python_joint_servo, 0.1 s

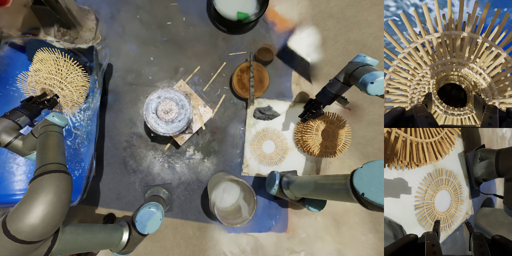R joints 63 -73 97 -70 -89 -88, 388 -425 150, -62 34 -70, -62 34 71, 36. L joints 129 -50 89 -161 -128 39, 619 849 124, 72 -21 -67, 21 98 -8, 62. Camera 351 196 928, 5 -5 -100, -9 -99 5
right.servo_j([1.095, -1.275, 1.694, -1.218, -1.547, -1.534])
right.gripper.move(0.036)
left.servo_j([2.255, -0.878, 1.552, -2.815, -2.241, 0.672])
left.gripper.move(0.062)

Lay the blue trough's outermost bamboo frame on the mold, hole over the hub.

left.servo_j([2.235, -1.004, 1.553, -2.591, -2.256, 0.475])
left.gripper.move(0.088)
